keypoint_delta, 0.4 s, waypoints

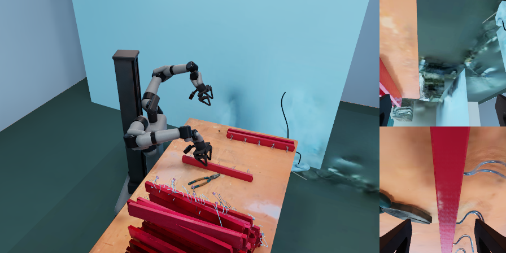R 96 1182 1393, 39 90 -18, 41 0 91, 53. L 135 1098 1902, 57 81 -13, 23 0 97, 89. Base. Camera 1239, 0 56 83, 100 0 0

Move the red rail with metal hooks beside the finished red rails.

R509517500490504500492504509 L500500500 B500500500
